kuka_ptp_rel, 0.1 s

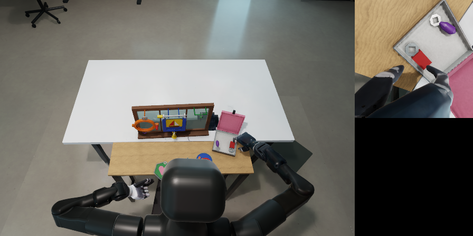R joints -52 -65 66 8 -15 -5 9, 493 -310 72, 15 14 -98, 81 55 20, 40, tips 2 86 169, 1 144 182, -12 97 120, -32 101 120, -51 103 118. L joints -19 70 -53 -43 -140 4 50, 269 174 54, 50 -86 0, 0 0 -100, 28, tips -13 109 156, -14 161 161, 5 116 106, 20 117 104, 41 119 104. Camera -81 41 1200, 56 1 -83, 3 -100 1

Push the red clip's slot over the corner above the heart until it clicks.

R: PTP_REL {A1 -0.41, A2 0.25, A3 0.47, A4 0.33, A5 -2.75, A6 -1.33, A7 -0.39}
R: GRIP(45.3)
L: PTP_REL {A1 0.36, A2 -1.04, A3 -0.59, A4 2.15, A5 1.28, A6 0.80, A7 -0.84}
L: GRIP(33.8)
